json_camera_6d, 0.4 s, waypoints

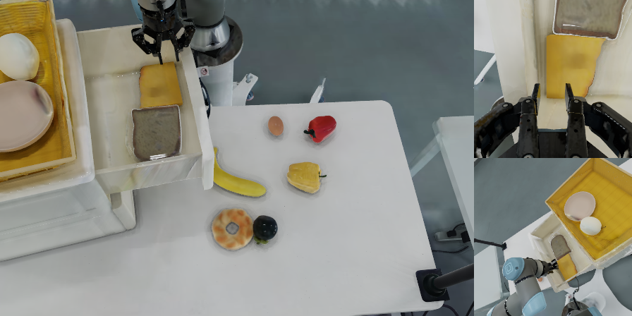R -158 -234 918, -3 46 89, -97 22 -14, 34. Camera 999, 3 -45 -89
{"arm": {"position": [-0.158, -0.234, 0.918], "rotation": [0.256, 0.864, -0.434, -0.966, 0.216, -0.140], "gripper": 0.034}}

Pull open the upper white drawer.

{"arm": {"position": [-0.153, -0.235, 0.919], "rotation": [0.258, 0.864, -0.432, -0.966, 0.218, -0.140], "gripper": 0.035}}
